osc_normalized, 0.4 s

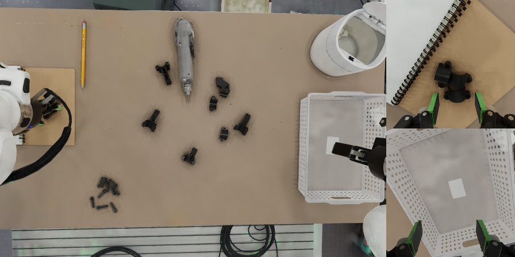R 461 -429 127, 0 0 -100, -30 -95 0, 83. L 562 335 19, 0 0 -100, 63 -78 0, 55. Camera 557 -4 803, -5 -6 -100, 0 -100 6

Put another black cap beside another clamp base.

[0.000, 0.000, 0.000, 0.000, 0.000, 0.000, -1.00, -0.002, 0.000, -0.022, 0.005, 0.001, 0.003, 0.63]
